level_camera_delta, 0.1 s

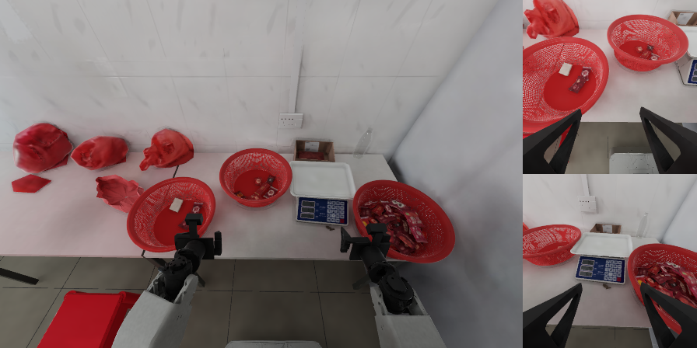R 313 612 290, 1 35 94, 100 -3 0, 89. L -188 625 281, 0 63 77, 100 0 0, 89. Base. Camera 820, 0 75 66, 100 0 0

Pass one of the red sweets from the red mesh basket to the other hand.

R500500500 L500500500500500500499 B510498500
